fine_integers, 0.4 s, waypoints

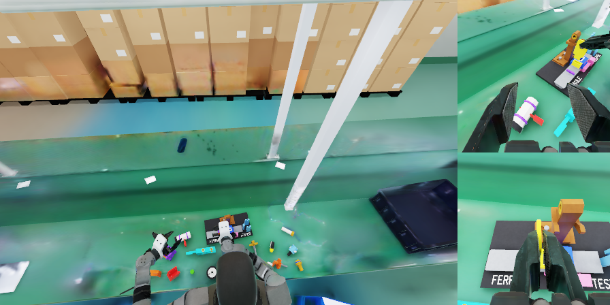R 325 45 121, 86 13 -50, 13 -99 -2, 4. L 263 267 199, 71 -60 -38, -65 -76 -2, 52. Camera -47 25 1129, 66 -4 -75, -7 -100 -1
32534,4502,12072,-26444,-1645,-15260,366,26268,26691,19854,21858,-8248,14824,5179

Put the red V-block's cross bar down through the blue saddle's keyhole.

30745,3152,15791,-25101,-636,-15029,0,22362,28769,15519,23705,-9850,12640,5250
